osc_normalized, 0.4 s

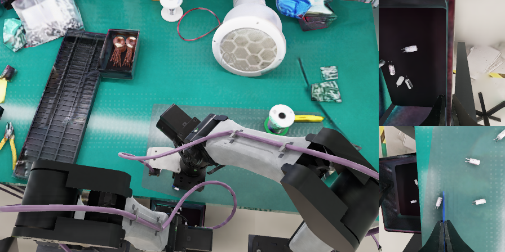R 143 32 51, -13 24 -96, 99 -1 -13, 0. L 22 57 -50, 12 1 -99, -99 -1 -12, 4. Camera -69 -7 840, 41 4 -91, 10 -99 0

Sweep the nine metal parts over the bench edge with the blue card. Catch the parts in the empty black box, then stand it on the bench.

[-0.169, 0.017, 0.065, 0.003, 0.000, 0.024, 1.00, 0.000, 0.000, 0.000, 0.000, 0.000, 0.000, 1.00]
